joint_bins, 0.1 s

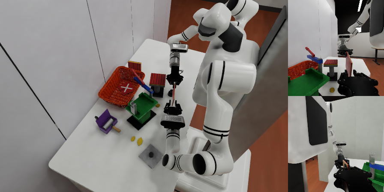R joints 34 91 -152 -48 -16 -84 43, 176 -9 201, -28 96 -9, 96 28 0, 5. L joints 9 -95 -39 -61 21 -69 154, 157 58 151, 28 -95 -10, -96 -29 0, 25. Camera 59 662 912, 25 -59 -77, -92 -39 0

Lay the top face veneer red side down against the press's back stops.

128 128 128 128 128 128 128 0 128 127 128 126 128 131 127 92
